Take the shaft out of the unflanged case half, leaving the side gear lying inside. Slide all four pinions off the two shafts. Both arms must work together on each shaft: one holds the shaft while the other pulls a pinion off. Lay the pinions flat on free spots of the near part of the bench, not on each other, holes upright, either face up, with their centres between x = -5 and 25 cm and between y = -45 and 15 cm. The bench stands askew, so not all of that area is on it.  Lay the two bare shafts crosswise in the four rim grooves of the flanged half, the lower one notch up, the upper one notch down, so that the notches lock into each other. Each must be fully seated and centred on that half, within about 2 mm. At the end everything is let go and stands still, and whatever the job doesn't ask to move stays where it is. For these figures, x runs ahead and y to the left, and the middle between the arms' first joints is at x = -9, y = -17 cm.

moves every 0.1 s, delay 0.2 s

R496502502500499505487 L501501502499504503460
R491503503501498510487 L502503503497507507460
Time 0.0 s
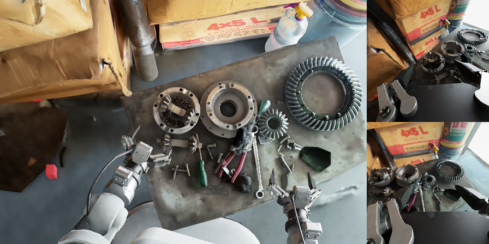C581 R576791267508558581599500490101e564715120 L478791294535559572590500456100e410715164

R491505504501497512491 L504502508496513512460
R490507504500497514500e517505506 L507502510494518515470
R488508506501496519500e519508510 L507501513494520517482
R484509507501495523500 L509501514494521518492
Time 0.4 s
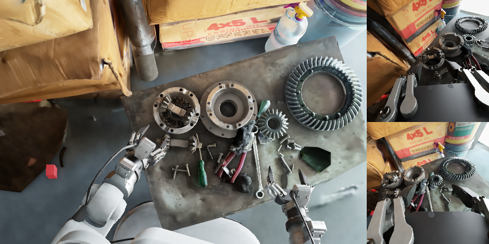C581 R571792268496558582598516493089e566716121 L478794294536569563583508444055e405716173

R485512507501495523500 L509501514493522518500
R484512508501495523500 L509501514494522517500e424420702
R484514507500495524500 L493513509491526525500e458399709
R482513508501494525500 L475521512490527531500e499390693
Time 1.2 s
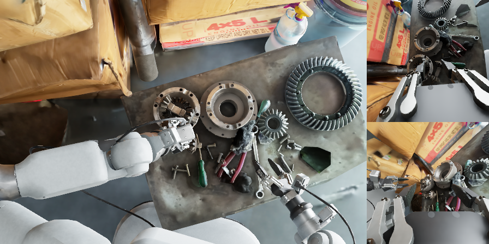C581 R553798275446529579559580511089e577731139 L503796294541587526532513406042e387700257

R481514508500495525500 L432536568495543528500e565397601
R481514508500495524500 L437535577496542519500e563419576
R485513507500496520500 L449532576497537510500e553452549
R488512505500497516500 L472527560497527501500e541491527
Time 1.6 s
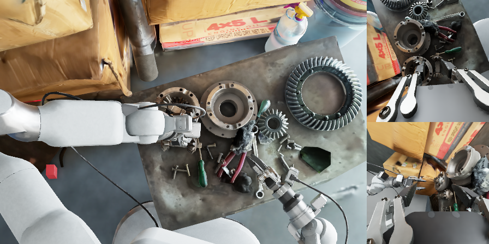C581 R544801278433504574524596516089e578740153 L498808300531595498481504402042e403683286

R490510504499497513500e506509529 L493522527496516497500
R491508504499498511500e508507527 L497517514497509498500
R494506501500498505500 L497509505498505500500
R498505499 L498504503
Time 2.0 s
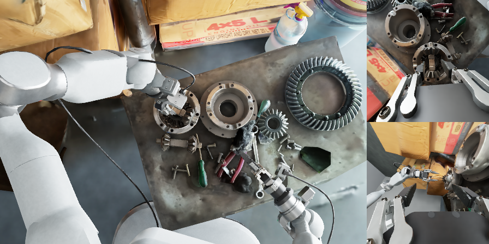C581 R539803280431489571503598518089e578745165 L492816316530594485454500411042e417676297

hold
hold
hold
hold
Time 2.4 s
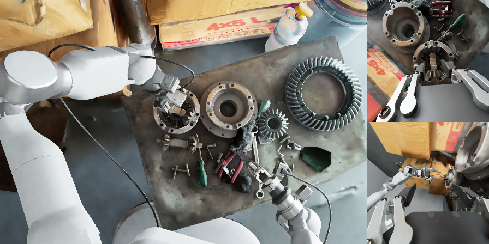C581 R539805280430489571502598517089e579745168 L492817317530594484452500412042e419678298

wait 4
L500507499
L500515499
L500523499
L500527500
Re510497501 L500527500
Re511497502 L500525501
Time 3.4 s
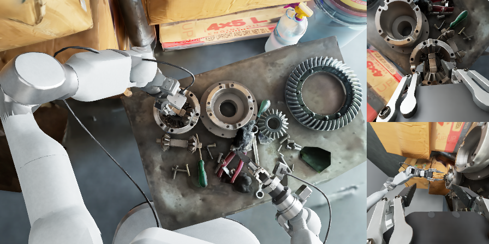C581 R539805280430489571502598517089e580745168 L492825316529594483452500412042e422683298

R499502499 L500520502e505518496
L500517502e503516496
L501509502
L501502502
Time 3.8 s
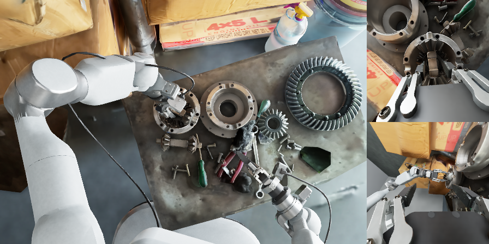C581 R538805280430489571502598518089e582745168 L492834315529594484452500412042e425689297

L502499502501499499460
Re510497501 L501499501500500499460
Re510497501 L500498501500500500470
R498501498 L500499502500499500478
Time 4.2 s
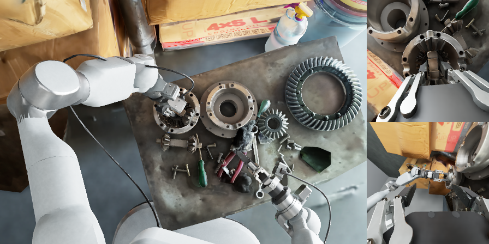C581 R539804281431489571502598518089e582745169 L492835315530594484452500412022e425691297

L500496501500499500478
L500493501500500500478
L501491501
L502491501
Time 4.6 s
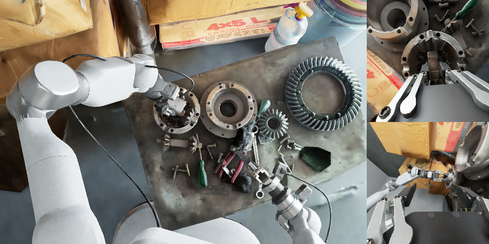C581 R539805280430489571502598518089e584744169 L491834315529594484453500412022e425690297

L503489502
L503486503
Re508498501 L503484503
Re508498502 L503483503
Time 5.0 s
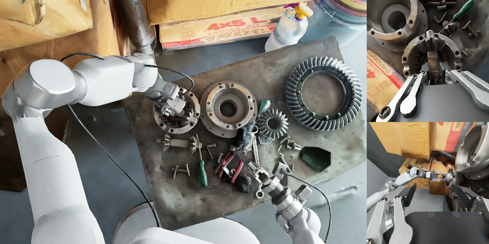C581 R539805280430489571502598517089e584744169 L491831315529594483452499412022e423688297

L504481502
L504480502
L506468501501499499490
L507457499501498499490
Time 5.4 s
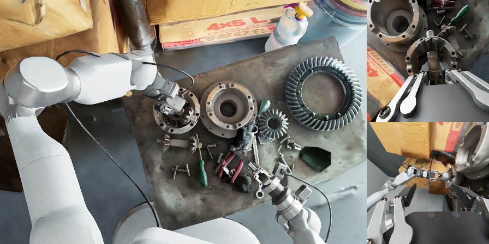C581 R539805280430489571502598517089e586744169 L491826315529594483452499412022e419683297

R494498507 L524458484500490498490e474485490
R488498513 L539464470500481497490e475497487
R477495523 L548473457499480496490
R471494529 L546479455499482497490
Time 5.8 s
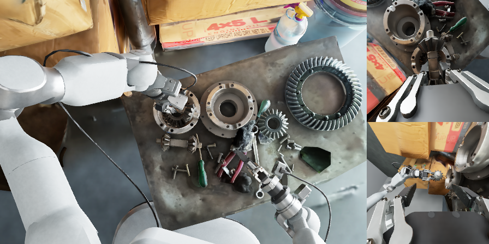C581 R537805283430490571503598517089e584744171 L496812311530595491469500405022e413679294

R475493524 L534485468500487497490
R483495516 L525488478500492497490
R492499507 L513492492500496499490
R496499502 L508494499
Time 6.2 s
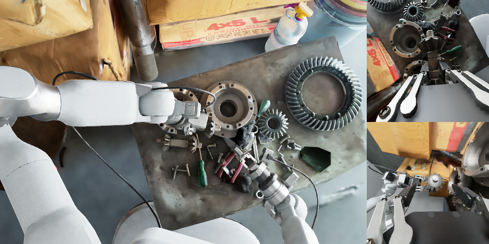C581 R528803292431489571503598518089e581747175 L507808298532595496488500401022e409682292

L506495502
L506495502
L506495502
L506495502
L505496501
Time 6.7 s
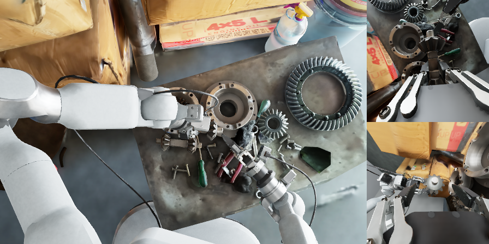C581 R527803293431489571502598518089e580747176 L508807297532595496490500400022e409683291

L504498500
L502499500
hold
hold
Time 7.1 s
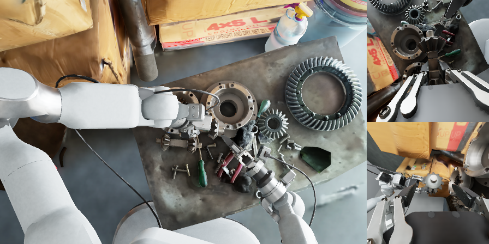C581 R526803293430489571502598518089e580747176 L510806297533594497490500400022e409683291

hold
R496500503
R492499507
R487497511
R484497514500501501500 Le505490506
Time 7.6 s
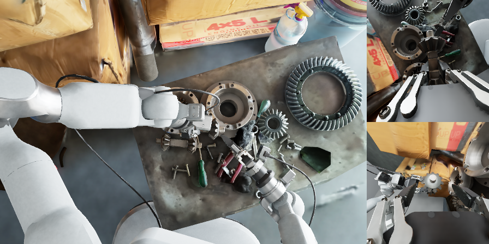C581 R525803294430489571502598517089e579747176 L510806297533594497490500400022e410682292

R486497512 Le507488507
R489498509
R496500505500500500460
R499500502500500500460e506499503
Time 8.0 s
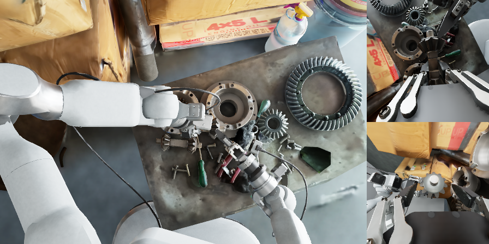C581 R520802298431489571502599517089e577748178 L510806297533594497490500401022e411680293

R501501500500500499460e508498501 Le508488507
R501501499500500499460 Le509486508
R509500499500501500460
R517500498500501500460
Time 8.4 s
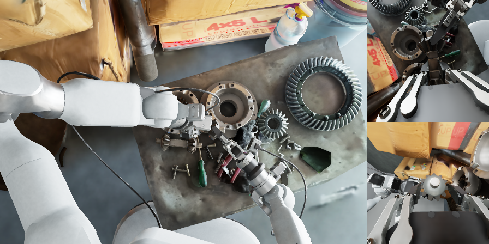C581 R519802299431489571502599517066e578748179 L510806297533594496490500401022e412679294

R524501497
R525501498 Le508489506
R526501498 Le509488507
R527501498 L499500502
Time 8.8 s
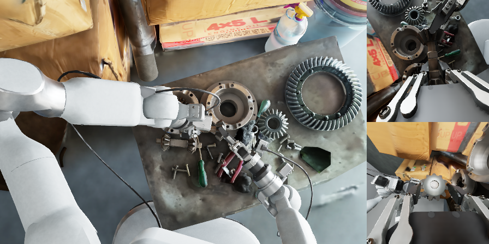C581 R525802298431489572502599517066e580747179 L510806297533594496490499400022e413677295

R517506490504496494490 L499500501500495500490
R505511483508491488490 L500500501500491500490
R485515477512486481490 L499501496499490500490e500498500
R470518473515484477490 L499501493499490500490e502497501
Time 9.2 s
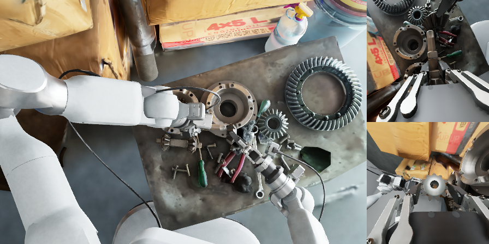C581 R532804293425492566510597523066e586746180 L510806299533594500497501400022e414676295

R463517470516482477490 L499501495499486500490
R462515471516482476490 L499501495499481500490
R463514472516482476490 L498502494499479500490
R461513471516481477490 L500502493498479500490e500509498
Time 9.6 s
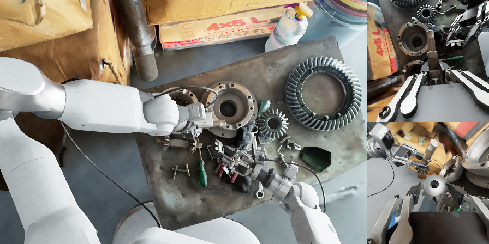C581 R519815281412511545535581548066e592744183 L510806299533594508519501402022e412678294

R460512471517481477490 L501501493498479499490e503509500
R460511471517481477490 L501501495500479500490
R459511470516481478490 L500502493499478500490
R458510470516481478490 L502502492498479499490
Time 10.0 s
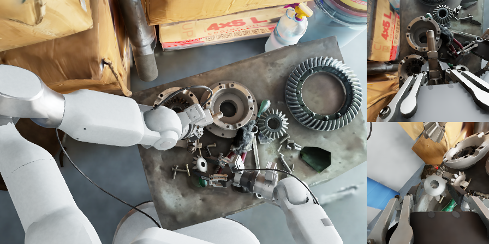C581 R506823269410535528544555571066e597741183 L510806300530594517546501411022e411683292

R457511470516481478490 L502501493499479500490
R456510469516480478490 L501501493499478500490
R456515470515481479490 L502502492499479500490
R456520471515482481490 L501502493499479500490
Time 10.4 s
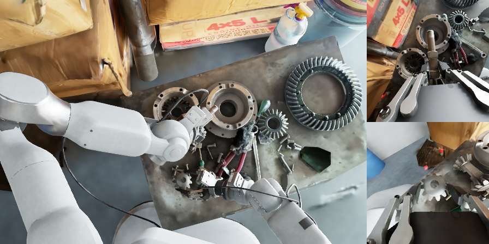C581 R492833257423563515535521591066e598741184 L509806300523594526573501432022e412690291

R471525481508489490490 L502502493498479500490e510524495
R486526491502496498490 L501502493498479500490e511525494
R502527500 L501503494499479500490
R502519499 L500503494499480501490
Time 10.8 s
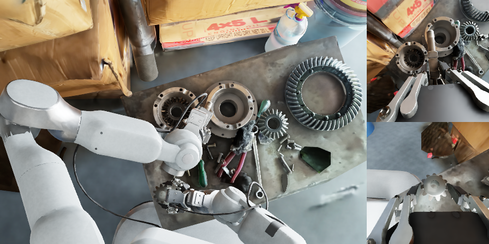C581 R478844248436576513518499598066e591744188 L509805300513594532593500463022e416699289

R497506499 L501503493498485501490
R498502500 L501502494499490500490
R500501499500500500523 L499502495499491501490
R501501498500500500523 L499503494499491501490
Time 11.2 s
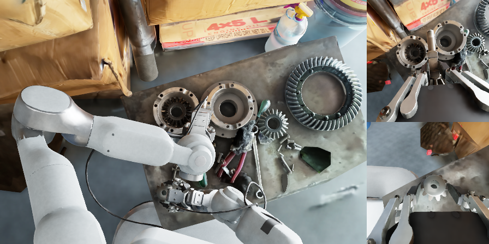C581 R478848248437576513518499598066e589745190 L510805300506594534599499484022e420705288

R503491498500500500519 L501503495499495501490
R506481497500500500506 L500503494e508492509
R512464501507499500500 L499502495e507489510
R517452506514499500500e530483475 L499501496
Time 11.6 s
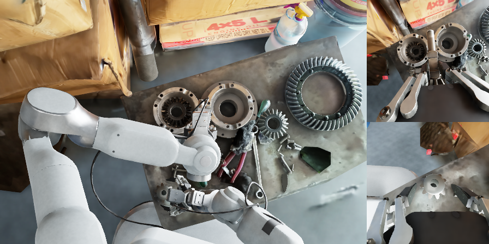C581 R480845248437577513519499598087e592743187 L509806300502594534600499495022e423707288

R522456511524498498500e530480470 L499502495
R522464516531498498500 L499503494
R523470512532498498500 L499502496e506490508
R524473510532497497500 Le506488509
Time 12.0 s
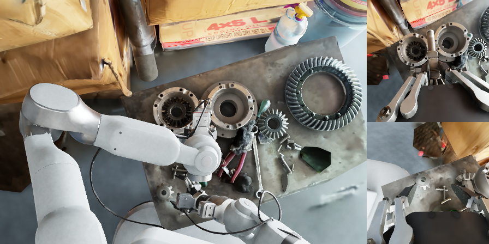C581 R490829255440571538516464592087e603737179 L510806299502594534600500494022e424705290

R524474510532497496500
R526475511531498496500
R527478510531498496500
R529480511531498496500
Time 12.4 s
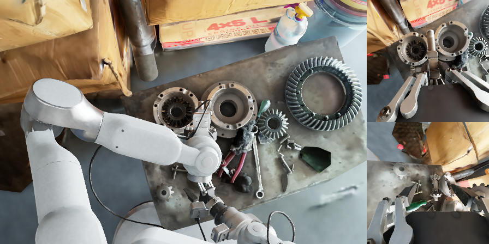C581 R499817261442550564511427568087e610731173 L509806299502594534600500494022e425703292

R529482511531498495500 Le505489508
R529482513531498495500 Le506488509
R518486523526498496500 L500499502
R507489534522499496500e482518514
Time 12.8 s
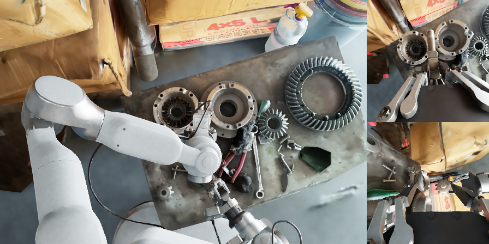C581 R510805267441517579505403525087e611729172 L509806299502594533600500494022e426702293

R498493531513500498500e483516512
R494501523
R495502510 Le504491506
R498500504 Le504492505
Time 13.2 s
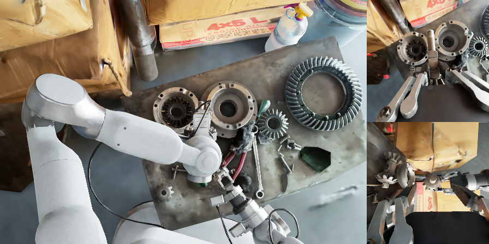C581 R511801278440499580500400499087e606735176 L509806299502594534600500494022e427700294

hold
hold
hold
hold
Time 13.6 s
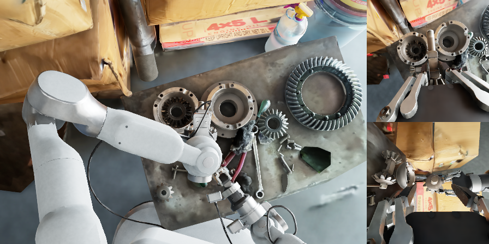C581 R510801279440499580500400499087e604736178 L509806299502594534600500494022e428699295

R498500505
R496499509
R493499515
R491499519499500500500
R493499517 Le504492505
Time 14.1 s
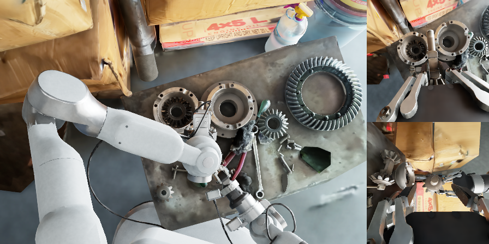C581 R509801282440499580500400499087e604737179 L509806299502594534600500494022e429698295

R495498513 Le505491506
R498500506499501500460 L500499502
R500500502499501500460
R500499500500500500460
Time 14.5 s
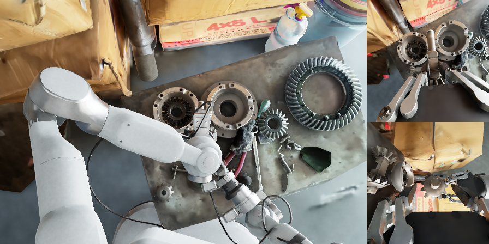C581 R506801287440500580500400500082e602738182 L509806299502594534600500494022e430697296

R501500499500500500460
R500500492500500500460 Le504491505
R500500484500500500460 Le505491505
R498500478
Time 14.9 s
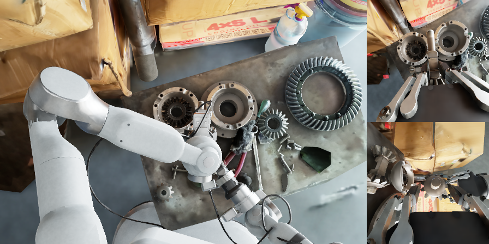C581 R506801287441500580500400500067e602738181 L510806299502594533600500494022e430697296

R498500476 L498500500
R498500475 L498500500
R498500475
R497504472494500501490
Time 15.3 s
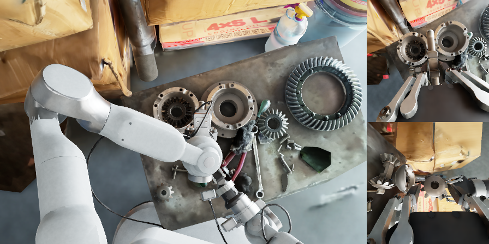C581 R506801278441500580500400500067e603736176 L510806299502594534600500493022e431695297

R496508469489501502490 Le505492504
R493512471480502505490 L504502502500505500490e504490505
R490517475471503507490 L510503506500512499490
R490516477469503507490 L514506512500520500490
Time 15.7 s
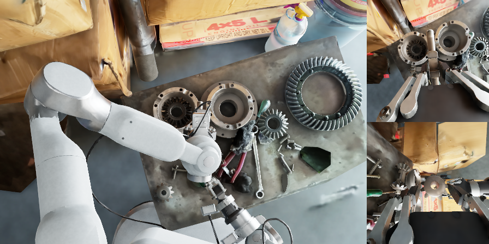C581 R506806268442511581501401514067e606733171 L509806299502594533600500493022e431693298

R490514479470503507490 L516507517501525500490
R491514481470504507490e502494490 L518508522501529500490
R491515482470504507490e499498492 L519509522500531501490
R491515482470504507490 L519509524501531501490e504489504
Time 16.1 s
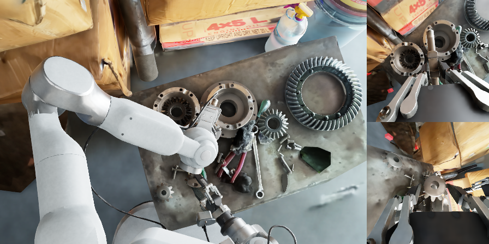C581 R503819256444547568512423563067e609729167 L518809304516594529589499455022e433688300

R492516483470503507490 L521509524501531500490e506492504
R491517484470503507490 L520510523500530500490
R492518487470504506490 L520509525501531501490
R493526487471504505490 L519512525501530501490
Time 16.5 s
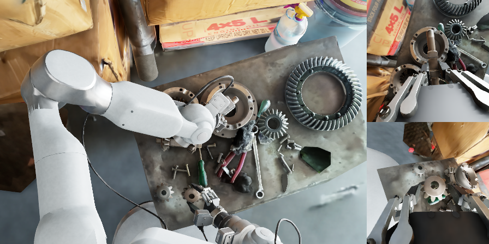C581 R501828246441569542521463591067e607731167 L528813311528594518557499418022e437683302

R495534487473504505490 L518515525501528501490
R499535494485502502490 L510522521501519501490
R503533501496501500490 L506527516501511501490
R501523501 L501528507500505501490e511522496
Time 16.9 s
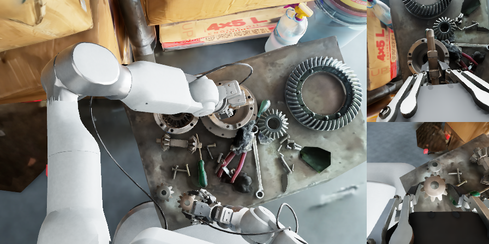C581 R498839241438576519527498596067e603735172 L535818317533594507523500403022e446681305

R499516499 L500524501e504523494
R497506501 L500512500
R498502501 L501503500
L504498501
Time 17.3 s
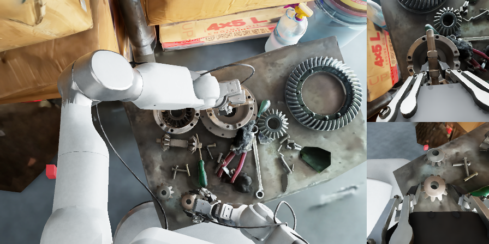C581 R498847241438576518528500596067e599738175 L535828320532595506516501401022e451687304

L503499500
L503499500
hold
R501502499
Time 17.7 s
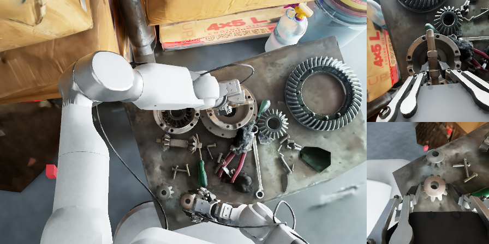C581 R498847241437576518527500596067e599739175 L536828320532594506516500401022e451688303

R501502499
R501502499
R501502499
R501502499
R501501499500500499522 L500504500
R501501499500500499522 L501508500
R502494498500500500518 L501511499
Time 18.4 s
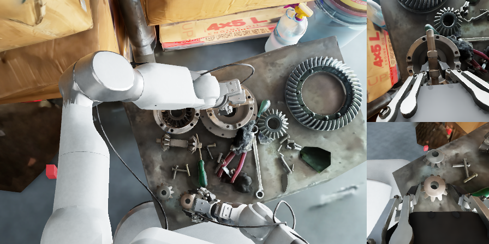C581 R498848241438576518528499596069e599738175 L536828320533594506516500401022e452689303

R502486498500499500506 L500511498
R505476498 L499510499e497512496
R505468499 L499510499e496513495
R504473500 L499506499
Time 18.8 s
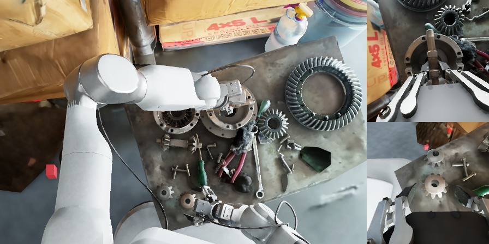C581 R500843240438577517527499596087e602737174 L537832320533594506515501401022e453691302

R501479500 L498503500
R500489500
R500495500 L498501500
R499498500
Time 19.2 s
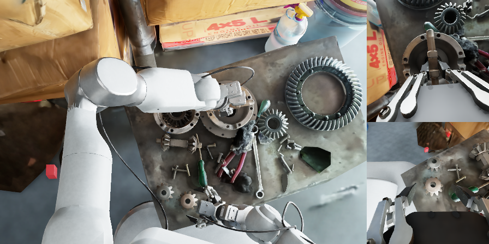C581 R502836240438577518527499596087e606733172 L537833320533594505516500401022e452694302

hold
hold
hold
hold
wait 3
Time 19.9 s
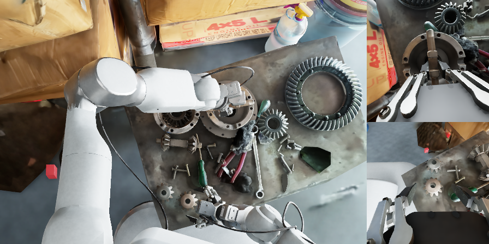C581 R501835240438576518527499596087e606733172 L537833320533594505516500401022e452694302

R506496504497504506500 L500500500500500500516
R510492509494508511500 L500500500500500500516
R522493515491511514500 L500494500500500500513
R522490517489512518500 L500488500500501500505
R529490522488515520500 L501479501
R531488524486517522500 L501474500e486486504
